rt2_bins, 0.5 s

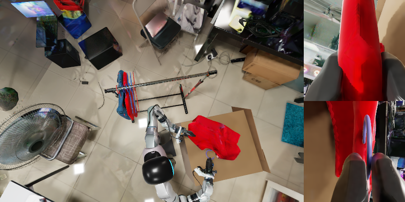R 344 -86 187, 48 80 -37, 28 26 92, 3. L 285 83 148, 80 -60 0, -23 -32 -92, 22. Camera 18 209 1222, 4 18 -98, 97 -23 0

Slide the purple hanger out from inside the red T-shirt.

0 141 145 120 128 129 129 255 129 129 128 128 128 128 255
